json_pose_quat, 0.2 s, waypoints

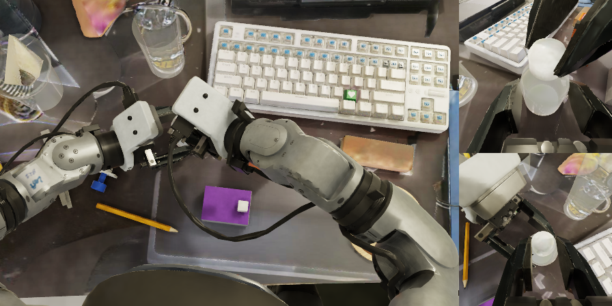R 286 83 85, 30 71 -64, 92 -39 0, 27. L 286 88 39, 47 -80 -38, -86 -51 -1, 49. Camera 100 0 729, 23 3 -97, 14 -99 0
{"right": {"position": [0.286, 0.083, 0.085], "rotation": [0.235, -0.752, -0.502, -0.355], "gripper": 0.027}, "left": {"position": [0.286, 0.088, 0.039], "rotation": [0.274, 0.720, -0.415, 0.483], "gripper": 0.049}}

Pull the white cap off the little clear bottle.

{"right": {"position": [0.294, 0.097, 0.117], "rotation": [0.249, -0.729, -0.500, -0.396], "gripper": 0.000}, "left": {"position": [0.272, 0.097, 0.012], "rotation": [0.268, 0.747, -0.418, 0.442], "gripper": 0.008}}
